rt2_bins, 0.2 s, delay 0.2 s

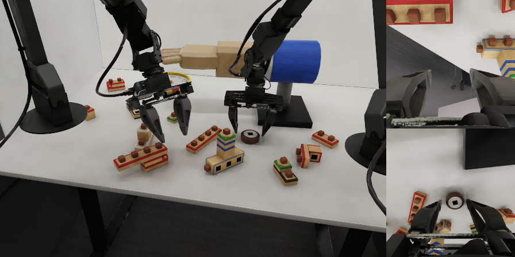R 293 -78 37, 2 1 -100, 0 -100 -1, 66. L 112 92 115, -36 -37 -86, 71 -70 1, 51. Camera -451 -73 476, 84 17 -52, 20 -98 0

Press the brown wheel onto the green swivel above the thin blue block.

0 128 128 124 128 128 128 1 128 128 128 128 128 128 59
